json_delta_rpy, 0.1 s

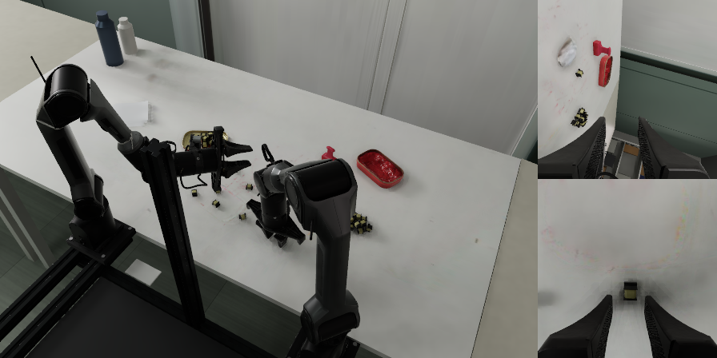R 195 -81 19, 8 -2 -100, -21 -98 0, 33. L 275 52 162, 76 -62 -19, 27 5 96, 33. Camera -400 -388 925, 60 33 -72, 49 -87 0

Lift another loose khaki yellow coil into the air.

{"right": {"grip": 0.06}, "left": {"grip": 0.34}}
